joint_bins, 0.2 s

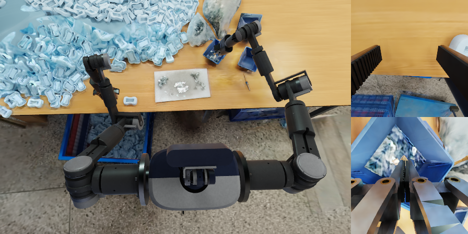R joints -20 78 47 -54 41 85 -69, 743 -227 59, 40 9 -91, 91 5 40, 1. L joints -130 -104 88 -102 23 144 9, 456 430 42, -6 3 -100, 2 -100 -3, 75. Camera 2 58 1090, 30 -1 -95, -3 -100 0

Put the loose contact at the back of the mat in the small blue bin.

127 130 128 134 126 124 126 42 128 128 128 128 128 128 128 255
